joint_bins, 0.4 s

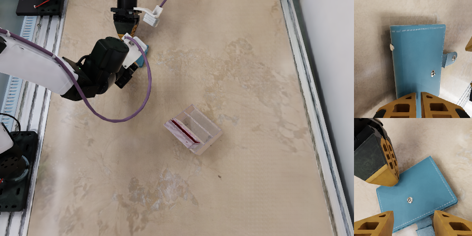R joints 38 99 35 24 -30 11, 255 2 52, 22 80 -56, 72 -52 -46, 35. L joints -22 103 50 -25 42 -17, 251 83 31, -11 -67 -73, -15 -72 68, 0. Camera 382 -537 753, 2 44 -90, 100 -3 1

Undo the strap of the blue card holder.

126 125 141 96 132 177 83 128 128 128 128 128 128 0
